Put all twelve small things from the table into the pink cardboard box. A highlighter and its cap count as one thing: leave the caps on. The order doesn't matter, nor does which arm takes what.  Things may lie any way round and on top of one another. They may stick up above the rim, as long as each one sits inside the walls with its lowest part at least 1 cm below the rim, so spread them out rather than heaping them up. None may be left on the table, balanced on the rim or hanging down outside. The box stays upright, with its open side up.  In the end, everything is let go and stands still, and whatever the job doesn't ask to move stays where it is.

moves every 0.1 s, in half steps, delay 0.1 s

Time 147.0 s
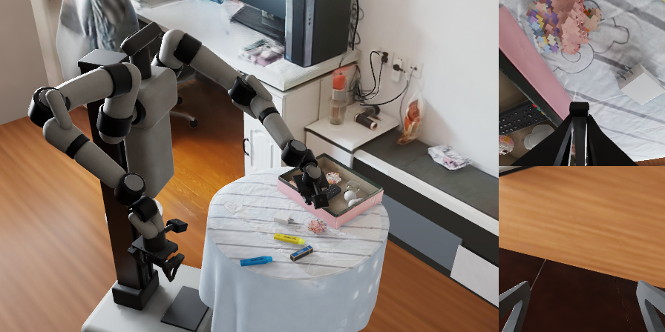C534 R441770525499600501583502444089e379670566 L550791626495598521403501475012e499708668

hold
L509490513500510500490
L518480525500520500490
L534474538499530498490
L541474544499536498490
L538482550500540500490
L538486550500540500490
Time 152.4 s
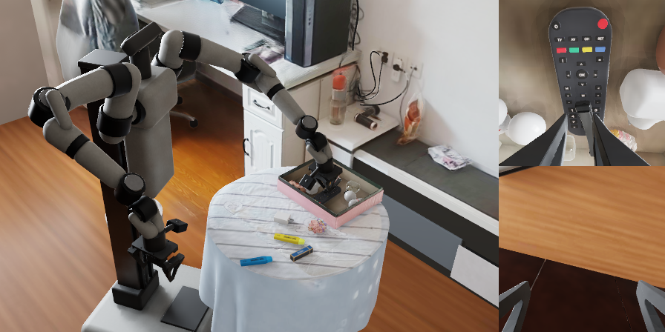C534 R441770525499600501583502444089e379670566 L569796654516598513434501575022e502703699

L468460484500530506509
L457478478501536508515
L455486479501536508511
L458486475500536506515
L461486476500534506510
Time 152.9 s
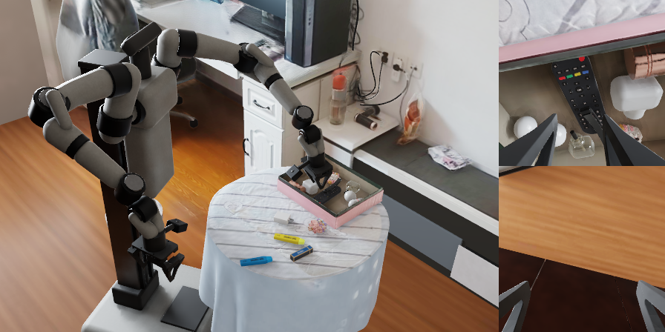C534 R441770525499600501583502444089e379670566 L559790647513599508460498592044e501697702

L460492475500536506515
L458494473500536506510
L455498472500536506506
L455498466498538507500
L454500464498538507500
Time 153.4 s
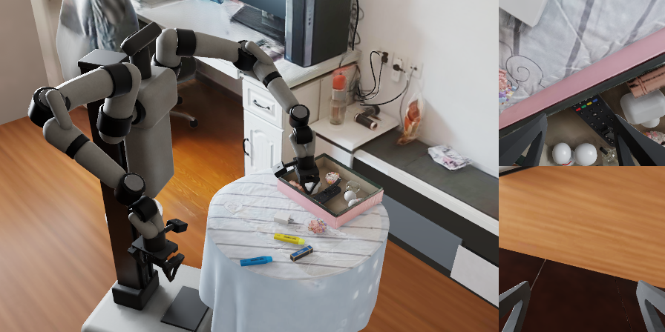C534 R441770525499600501583502444089e379670566 L548789640508600504491497600058e500695701

L454502464498538507500
L454504464498538507500
L455508466500538506500
L458510469500534504500
L465512475500528504500
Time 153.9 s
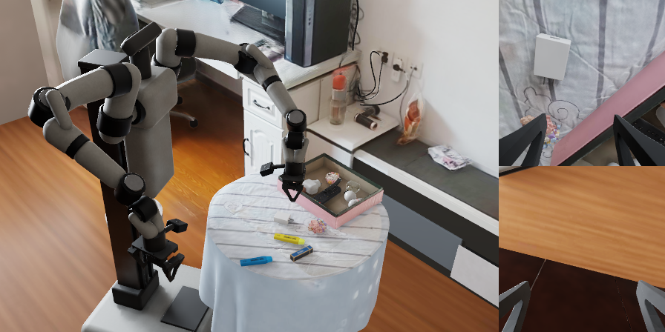C534 R441770525499600501583502444089e379670566 L537790631504600500525499597058e501696697

L471512481500522504500
L483508489500512504500
L486508492501508502500
L490510495501506502500
L486510492501506502500
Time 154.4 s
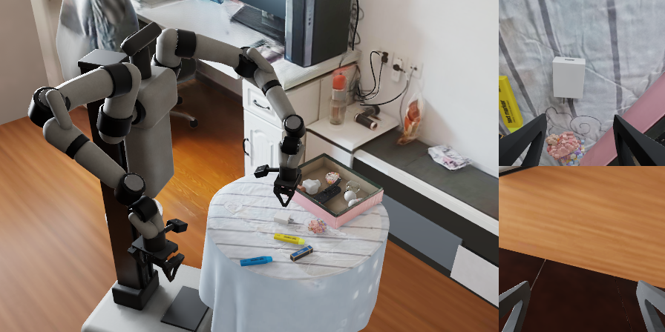C534 R441770525499600501583502444089e379670566 L532792628501600500536500593058e502698695

L486510492501506502500
L489508494
L490508495500506500500e501512502
L490508495
L488506496501504502500
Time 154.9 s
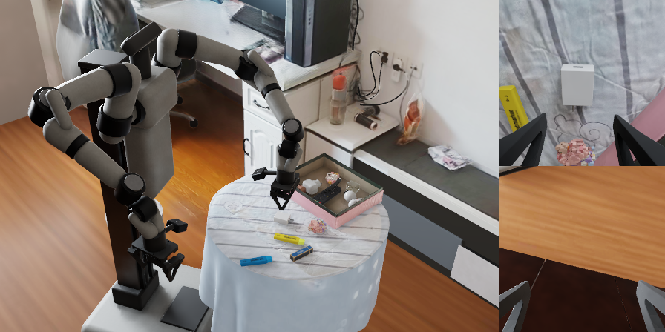C534 R441770525499600501583502444089e379670566 L530794626500600499540501591058e502700693

L496504501
hold
hold
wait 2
L501518502
L501536504
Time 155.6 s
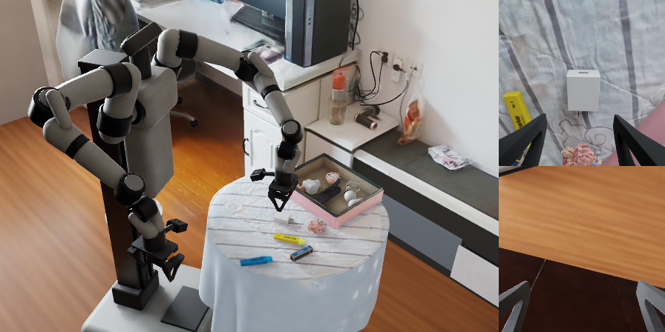C534 R441770525499600501583502444089e379670566 L530795626501600500541500591058e502702693

L497552503
L496554500
L494546496
L496538495
L498524494498498501492
